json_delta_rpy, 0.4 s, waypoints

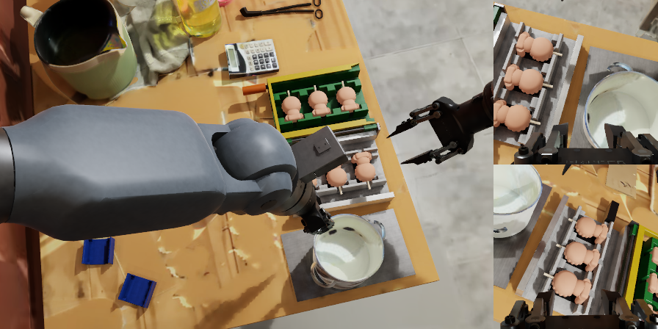R 473 -205 110, -5 60 -80, 82 48 31, 48. L 354 -73 118, 7 -34 -94, -90 -43 9, 39. Camera 158 -8 868, 35 8 -93, 3 -100 -7

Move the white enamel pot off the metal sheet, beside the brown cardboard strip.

{"right": {"position": {"x": 12.8, "y": -52.5, "z": 11.3}, "rotation": {"roll": 10.3, "pitch": 14.0, "yaw": -18.4}, "grip": 0.47}, "left": {"position": {"x": 0.1, "y": 0.1, "z": 0.2}}}
